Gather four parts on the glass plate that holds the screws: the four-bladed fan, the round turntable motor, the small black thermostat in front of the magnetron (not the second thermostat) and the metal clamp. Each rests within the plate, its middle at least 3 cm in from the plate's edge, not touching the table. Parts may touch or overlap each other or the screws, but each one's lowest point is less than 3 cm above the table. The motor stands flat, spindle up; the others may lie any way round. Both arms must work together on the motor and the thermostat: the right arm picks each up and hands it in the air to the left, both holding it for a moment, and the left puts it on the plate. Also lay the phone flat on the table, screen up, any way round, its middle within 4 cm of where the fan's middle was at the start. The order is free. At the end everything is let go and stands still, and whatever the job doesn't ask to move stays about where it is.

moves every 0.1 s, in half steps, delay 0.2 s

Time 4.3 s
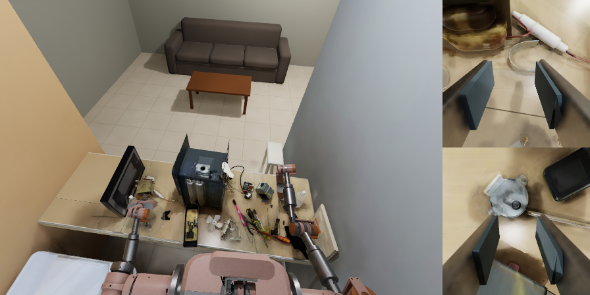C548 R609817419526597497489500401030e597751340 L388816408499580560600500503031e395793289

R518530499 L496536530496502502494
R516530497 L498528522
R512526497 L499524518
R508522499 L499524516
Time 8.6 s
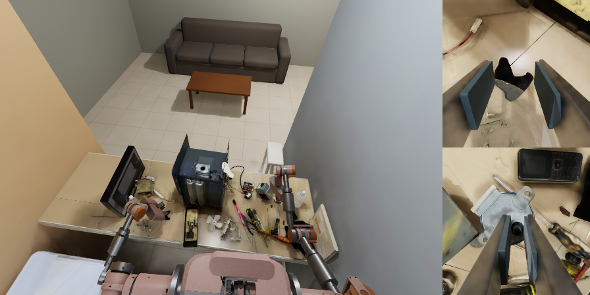C548 R596803402520597489547481414010e594759335 L424807386537588528556502417037e373782298

R424480445486438507490 L615480476498542496500
R416482444491436509490e488524479 L617482476499540492500
R414484446497438508490e494524478 L615482476499536488500
R412488446503436508490 L617482476499532482500
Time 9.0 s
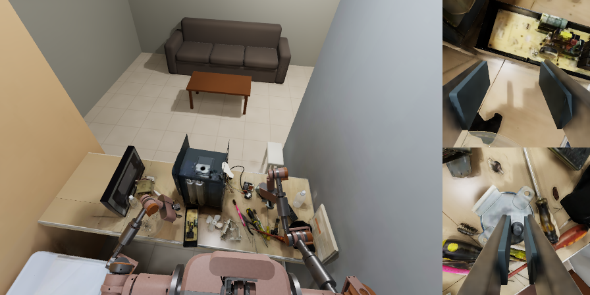C548 R579799391519597488582478447010e590763331 L448803380546588512527500404042e379781311

R408490446505436510490 L617482476498530478500
R400490447509436511490 L619482478500526472500e565520509
R400492449513438513490e496528472 L617482480500524470500e566522501
R398494447515438515490e506528473 L617482478500524468500
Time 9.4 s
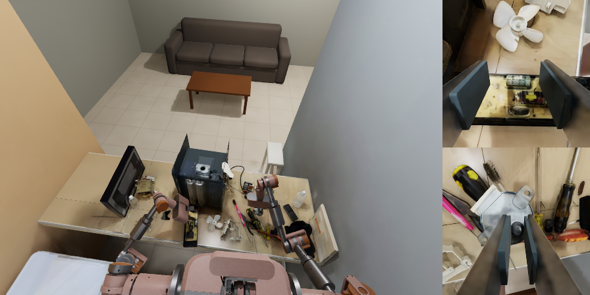C548 R561797380515599499598485490010e588769325 L472799375560580500504498400042e390783316

R398496447517436513490 L617482478500522468500
R409496454517444513490 L609488478498518474500
R415496456515450513490 L605492479498516478500
R437498466511464509490e516508499 L589498482499510486500
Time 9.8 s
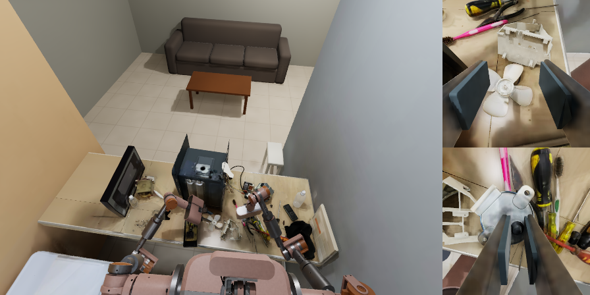C548 R540796370502599514594493533011e587774319 L496797370575565489487498401042e402786317

R454498477508474505490e523500510 L577502484499506492500
R479498489506484502490 L559506488
R494498496 L547506491
L526504494
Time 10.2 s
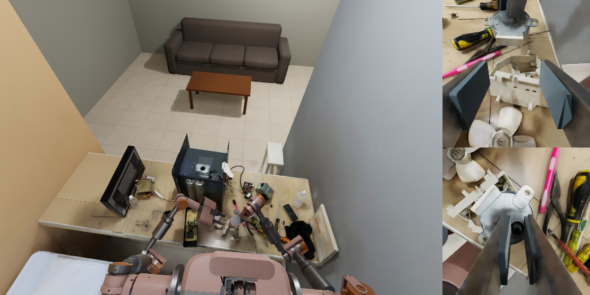C548 R530796365493598520586495551011e588775318 L512797367579559484481499402042e411787317

Re511494511 L508502497e494498504
Re511494511 Le490498505
hold
hold
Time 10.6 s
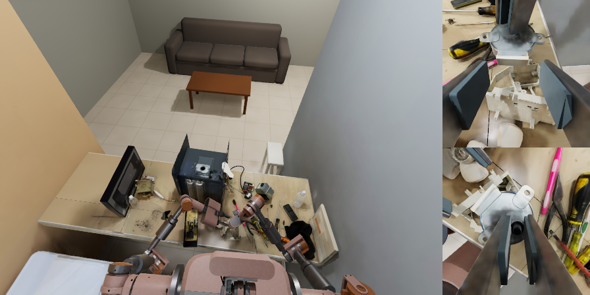C548 R529796365493598520586496551011e589775319 L516797367579559485481500402042e414787317

hold
hold
L510500499
L520502499
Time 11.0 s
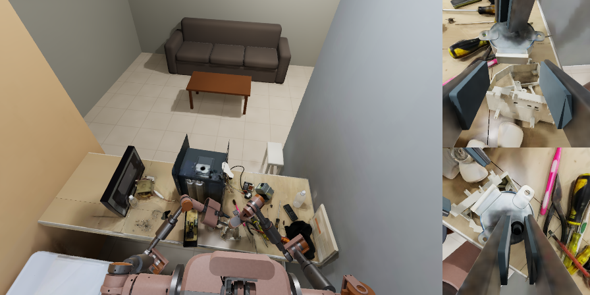C548 R529796365493598520586495551010e590775319 L516797367579559484481500402042e414787317

L524502498
L526502498500502498500e499494514
L516502499e491494513
L504502498
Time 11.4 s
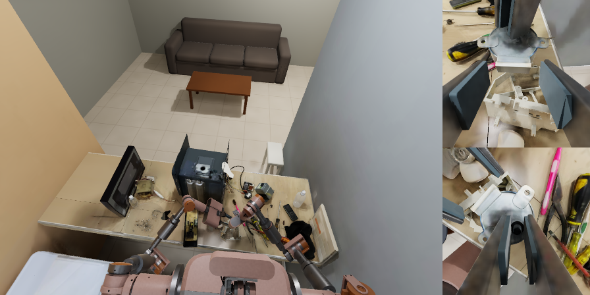C548 R529796365493598520586495551010e590775319 L521797366580558484480500402042e415787318

L500500500500500500460
L500500500500500500460
L500500500500500500472
L500500500500500500472
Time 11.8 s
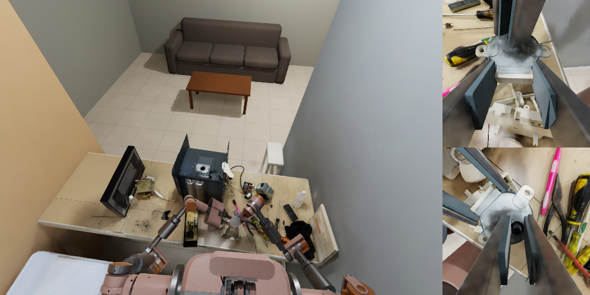C548 R529796365493598520586495551010e590775319 L521798366580558484480500402029e415786319

L500500500500500500472
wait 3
R500498500500500500518
R500498500500500500518
R500500500500500500508
Re509494509
Re509494509
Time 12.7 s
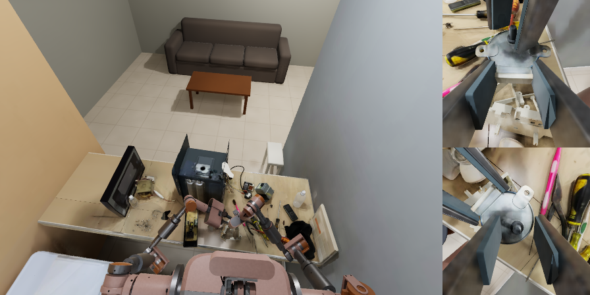C548 R529795365493598520586495551028e590774320 L521798366580558484480500402029e415786319

hold
hold
hold
hold
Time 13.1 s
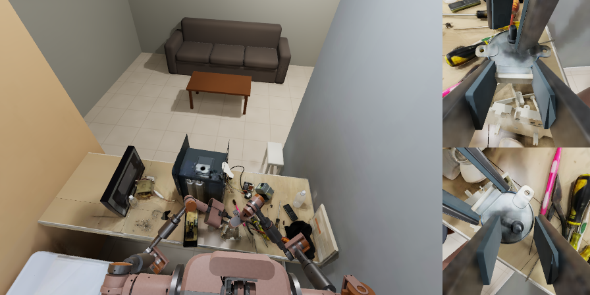C548 R529795365493598520586495551028e591774320 L521798366580558484480500402029e414786319

L480504503
L458508507
L427512515500496502490
L405512519500492502490
R508500499 L377514523500484506490
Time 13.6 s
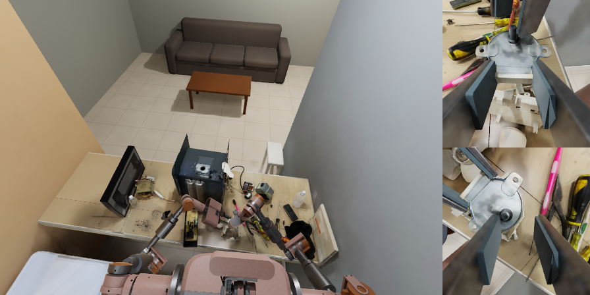C548 R527795365490597521585497553029e591774320 L515798367581557484481500402029e408786317

L365510524500478506490
L363508524500476506490
L361508522500474506490
L361510522500472506490
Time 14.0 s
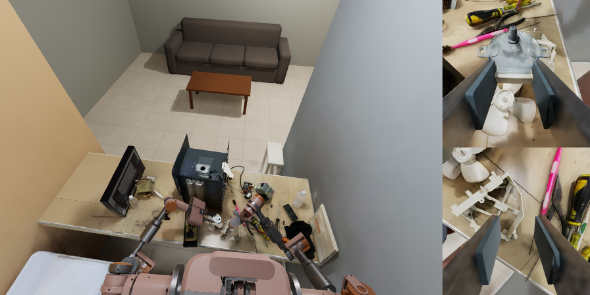C548 R529795365493598521585495552029e591774321 L487801373579561496495500400029e392786309

L361510522498470506490
L363512524498468504490
L363512524500464502490e465500424
L361512524500462502490e478502419
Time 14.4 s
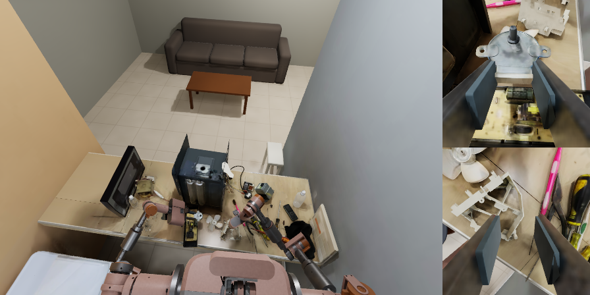C548 R529795365493598521585495552029e591774321 L459803377576564512516499401029e379785296

L363514524500460502490
L363516522500458500490
L361516520500456500490
L363518518500452500490
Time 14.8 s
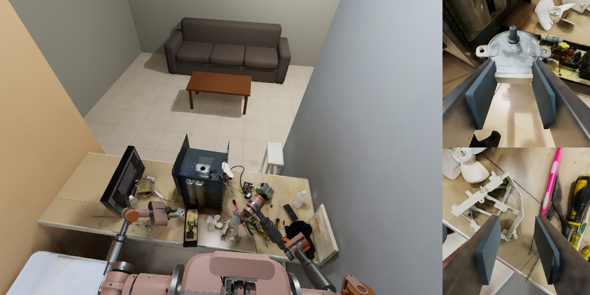C548 R529795365493598521585495552029e591774321 L431805382569564533543500410029e374785281

L363520514500450500490e528512438
L360522510500446502490e544518443
L362524508500444500490
L376528505500448500490
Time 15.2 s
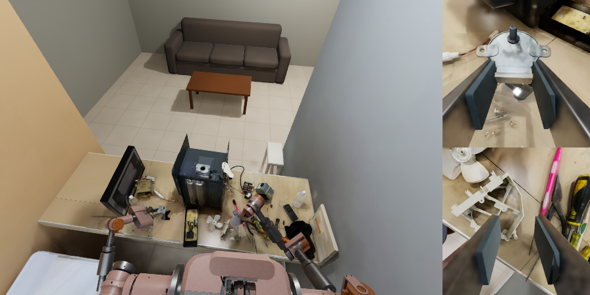C548 R529795365493598521585495552029e591774321 L402809386553564555573500431029e377787268

L386532504500452500490
L428542505500468500490
L464552505500484500490e540514499
L488546505e530510504
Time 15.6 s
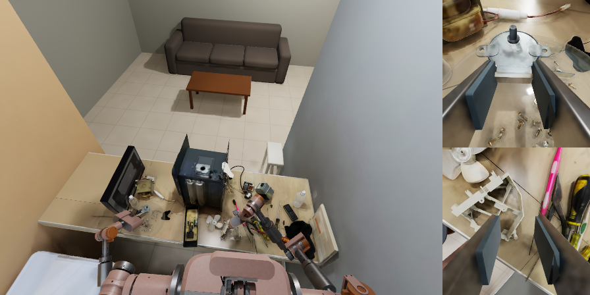C548 R529795365493598521585495552029e591774321 L380815387531564570591500459029e385789262

L498536504
L500518502500500500518
L500504500500500500518
L500500500500500500511
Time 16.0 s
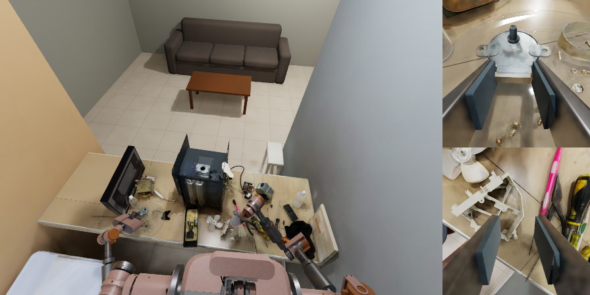C548 R529795365493598521585495552029e591774321 L378823387530565570592500461035e390791262

hold
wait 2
L502480496
L502460494
L526446496494516504500
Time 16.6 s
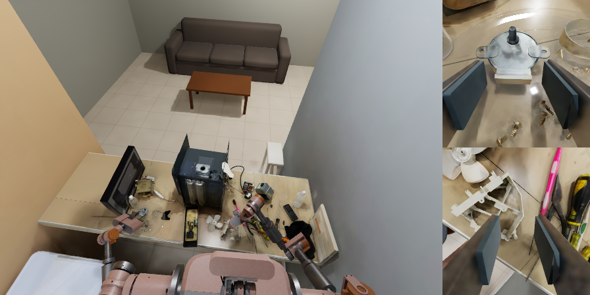C548 R529795365493598521585495552029e591774321 L379822387530564570592499461047e388790262

L546442499488530507500
L548450505489530509500
L539468507491524509500
L522484504494514504500e486496531
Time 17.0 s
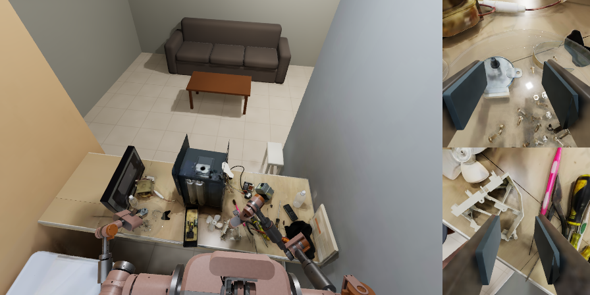C548 R529795365493598521585495552029e591774321 L386811387537570561585500448047e381788267

L506494502e503502512
hold
hold
hold
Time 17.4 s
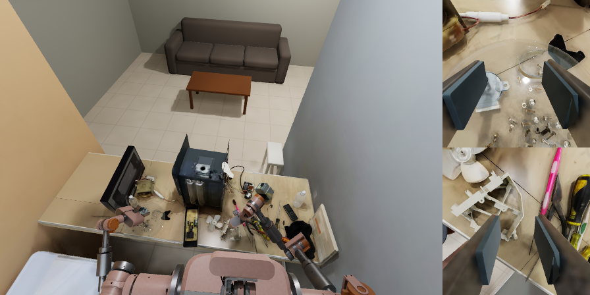C548 R529795365493598521585495552029e591774320 L389809387540572557582500443047e377787272

R500500506500502502500e500502498
R506494526502504506500e498504494
R514488551505508510500e493506488
R527486572507514514500e491508485
R546490589507518516500e491512481
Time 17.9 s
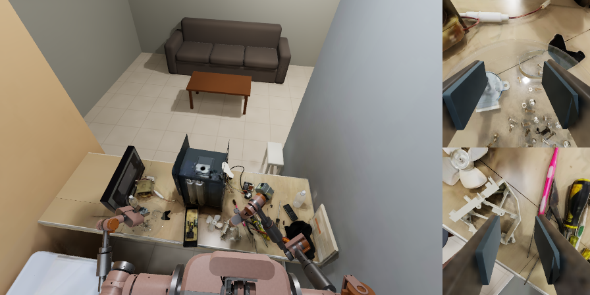C548 R531794371490597523587497549029e590775319 L389809387540572557582500443047e377787272

R571498597507522516500e490512479
R595510598507524514500e490514477
R619528590505526508500e490512477
R638544576500528504500e490512477
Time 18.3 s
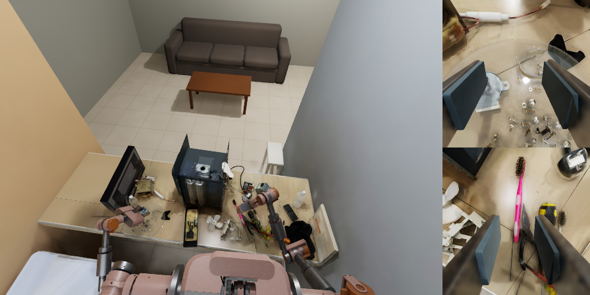C548 R545793391484594531593503537029e589777315 L389809387540572557582500443047e377787272

R646560556498526500500e492512476
R645570534496522498500e494512476
R633574513492520497500e497510480
R614570498492516495500e497508484
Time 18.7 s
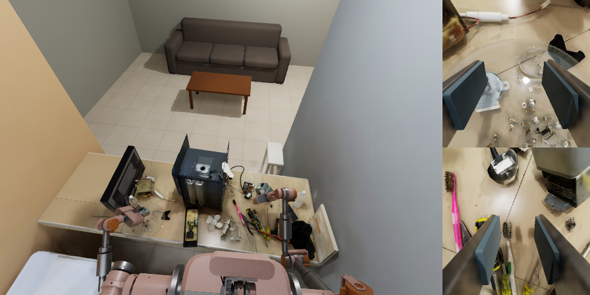C548 R575804403490594533598502522029e587779311 L389809387540572557582500443047e377787272

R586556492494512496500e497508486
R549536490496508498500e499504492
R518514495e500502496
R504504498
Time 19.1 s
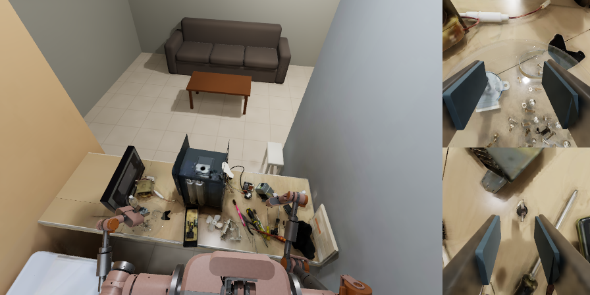C548 R593816402496596529599500512029e587781308 L389809387540572557582500443047e377787272

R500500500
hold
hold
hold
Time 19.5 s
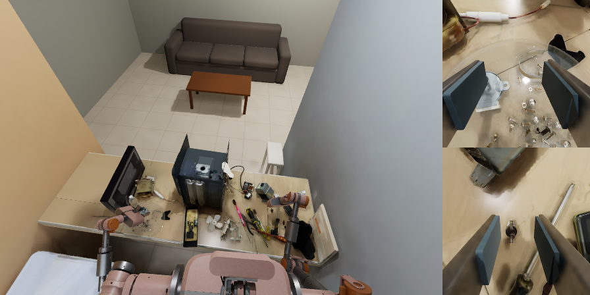C548 R594816402496596529599500512029e587781307 L389809387540572557582500443047e377787272

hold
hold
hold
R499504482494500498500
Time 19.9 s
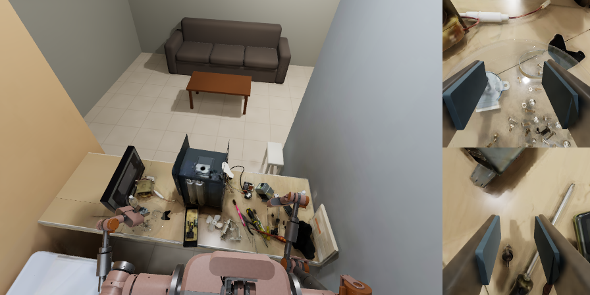C548 R594816402496596529599500512029e587781307 L389809387540572557582500443047e377787272

R496508466490500499500
R492514450486502499500e527516488
R492520438482504497500e537520483
R497528460488500497500
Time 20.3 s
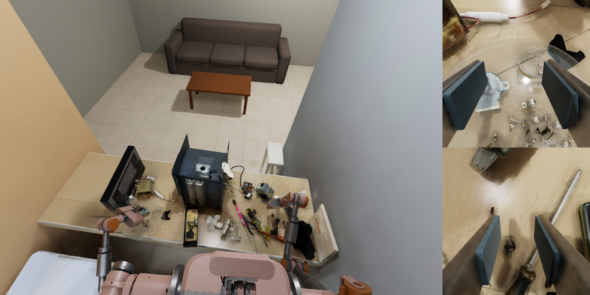C548 R592818396496597522599501511029e587782306 L389809387540572557582500443047e377787272

R499534486
R500532498e531512492
R498532502e540510495
R504532504
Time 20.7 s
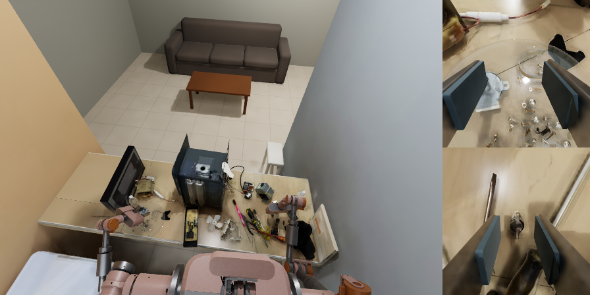C548 R591824391497598517599501510029e592785304 L389809387540572557582500443047e377787272

R502530504
R500516502498500500493
R500504500498500500493e516502501
Re516502501
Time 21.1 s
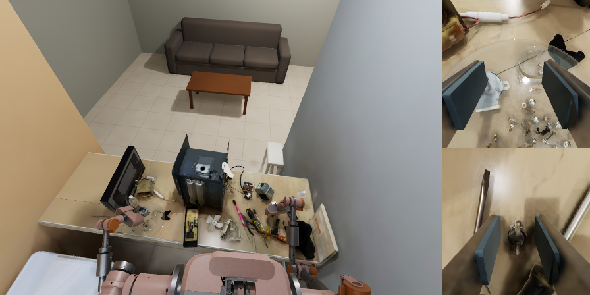C548 R591829392498599517599500511024e596786303 L389809387540572557582500443047e377787272

hold
hold
hold
R500500500500500500491
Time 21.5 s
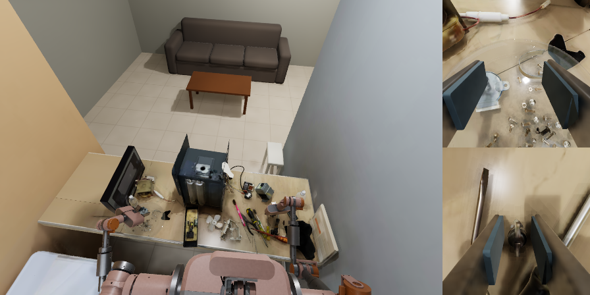C548 R592829392498599517599500511023e598786303 L389809387540572557582500443047e377787272

R500500500500500500491
R500500498500500500491
R500500500500500500492e526504500
R500500500500500500493e526502502
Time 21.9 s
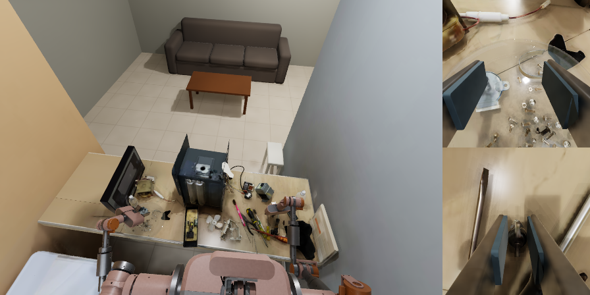C548 R592829392498599517599500511015e598786303 L389809387540572557582500443047e377787272

R502500500500500498493
R500500500500500500493
hold
hold
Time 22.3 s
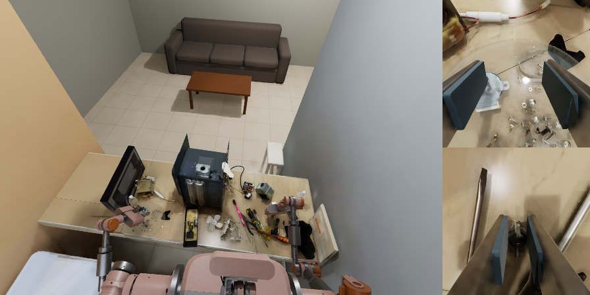C548 R592829392498599517599500511015e600786303 L389809387540572557582500443047e377787272

hold
hold
hold
hold
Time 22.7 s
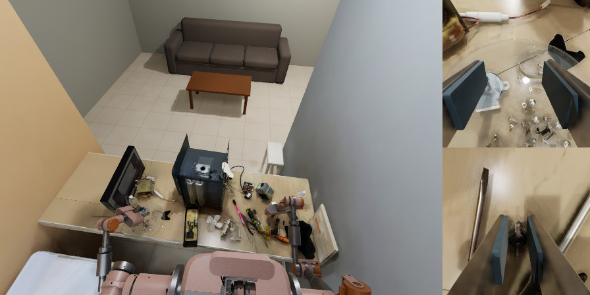C548 R592829392498599517599500511015e601786303 L389809387540572557582500443047e377787272

hold
R500500500500500500514
R500500500500500500507
R500500496
R500500494e520504497
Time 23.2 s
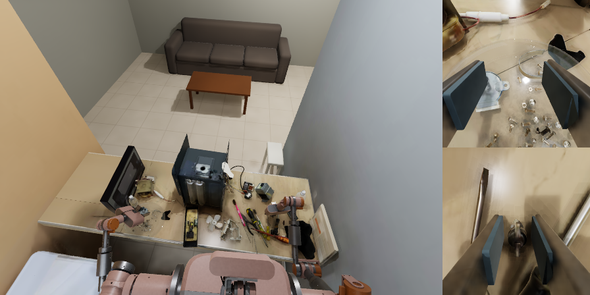C548 R592829392498599517599500511024e602786303 L389809387540572557582500443047e377787272

R500500496e524504498
hold
R502500500500500500491
R502500500500500500491
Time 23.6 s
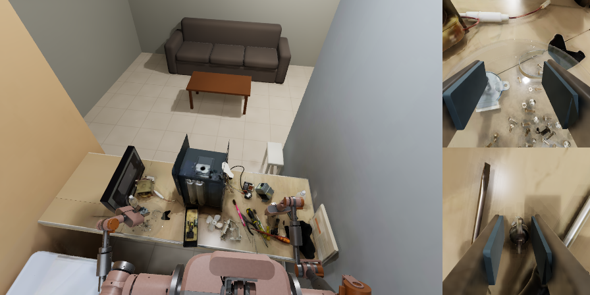C548 R591829391498599517599500511022e604787303 L389809387540572557582500443047e377787272

R500500500500500500491
R500500500500500500492e518500501
R500500500500500500493e518500501
R502500500500500500493
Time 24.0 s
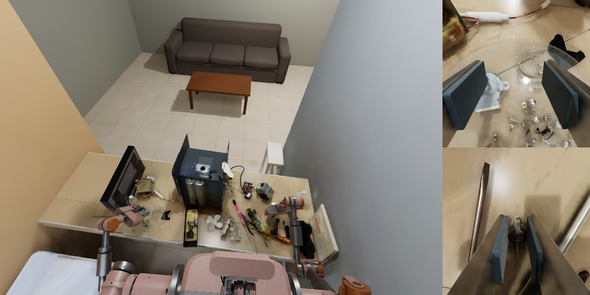C548 R591829391498599517599501511015e604787303 L389809387540572557582500443047e377787272

R500500500500500500493
hold
hold
hold
hold
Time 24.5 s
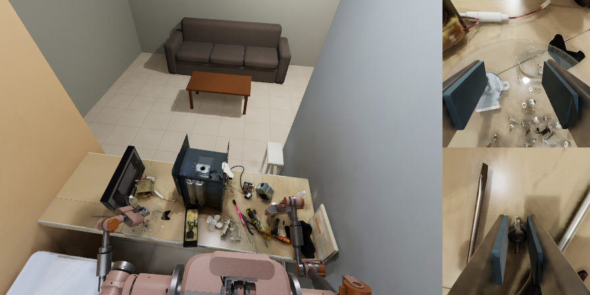C548 R591829391498599517599500511015e606787304 L389809387540572557582500443047e377787272

hold
hold
R500482494500500500486 L518500499490500497500
R501464490 L536498495482502495500
R495436484498504504490 L562492496468504494500
